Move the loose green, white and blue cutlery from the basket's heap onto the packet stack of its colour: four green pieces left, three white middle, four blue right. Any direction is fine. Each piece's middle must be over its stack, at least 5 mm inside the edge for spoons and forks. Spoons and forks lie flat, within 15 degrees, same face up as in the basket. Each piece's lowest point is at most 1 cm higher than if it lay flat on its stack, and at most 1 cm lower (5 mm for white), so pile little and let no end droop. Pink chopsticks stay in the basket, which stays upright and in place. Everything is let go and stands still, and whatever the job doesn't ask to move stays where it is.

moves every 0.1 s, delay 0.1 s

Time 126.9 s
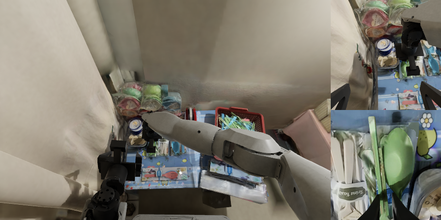C555 R479713345500600499400500501015e564620288 L461643303496558581599512496087e457635153 E500555

R515455504501507501500
R526452504501512500500
R536467500500515500500
R541483499500516499500
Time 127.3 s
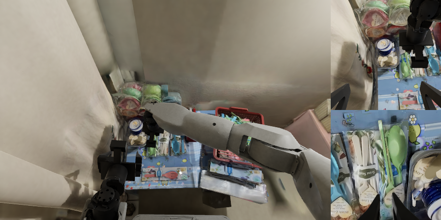C555 R484695345499600500401499512015e575618290 L461643303496558581599512496087e457635153 E500555

R533494498500513499500
R533501494499513499500
R535503492499516500500
R527503493499512500500
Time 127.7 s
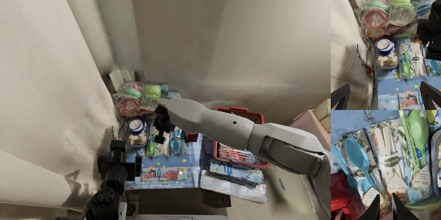C555 R498690346500600501405499532015e588617288 L461643303496558581599512496087e457635153 E500555

R531504496500512499500
R536503496500516499500
R529502495499513500500
R533505495499513499512
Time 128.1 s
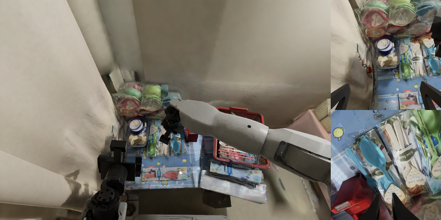C555 R508690345499600501413498549015e597619283 L461643303496558581599512496087e457635153 E500555

R535503495499516500512
R527502495499512500508
R531504495499512499500
R535503495500516499500
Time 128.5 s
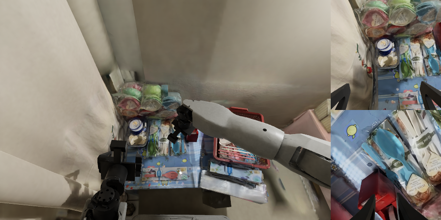C555 R520690344499600501423499564026e606619279 L461643303496558581599512496087e457635153 E500555

R528503494500513500500
R532505494499513500500
R535503495499515500500e525497487
R527502495499512500500e521496491
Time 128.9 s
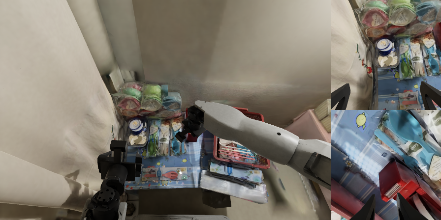C555 R531690342500600501437499578026e614619274 L461643303496558581599512496087e457635153 E500555

R532502497500513499493
R534502496500516499493
R526502494499512500500
R530505494499512500500
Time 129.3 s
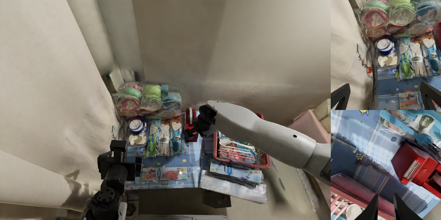C555 R543690342500600501453499588019e622618269 L461643303496558581599512496087e457635153 E500555

R534503495500516500500
R528503494499513500500
R532504494499513499500
R534503495500516500500
